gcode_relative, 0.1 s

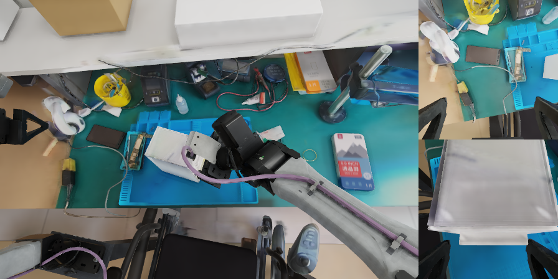R 300 50 143, 7 67 -73, 99 -13 -2, 76. L 278 439 309, 45 -2 -89, 0 -100 3, 90. Camera 141 -45 698, 37 15 -92, 17 -98 -9

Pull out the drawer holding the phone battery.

T1 G91 G1 X-0.9 Y-4.2 Z-4.7 A0.0 B0.0 C0.0 S75.9
